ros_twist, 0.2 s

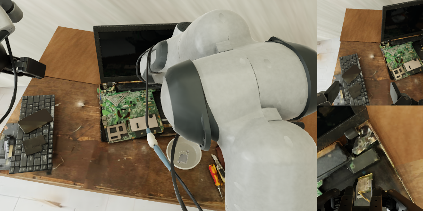R 593 -76 15, 0 0 -100, -31 -95 0, 27. L 345 287 386, 48 -1 -88, 0 -100 1, 89. Camera 4 -22 845, 55 0 -83, 11 -99 8

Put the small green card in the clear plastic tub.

right_twist: {linear: {x: -0.005, y: -0.005, z: -0.005}, angular: {x: 0.01, y: 0.04, z: 0.00}}
right_gripper: {position: 0.000}
left_twist: {linear: {x: 0.000, y: 0.000, z: 0.000}, angular: {x: 0.00, y: 0.00, z: 0.00}}
left_gripper: {position: 0.089}
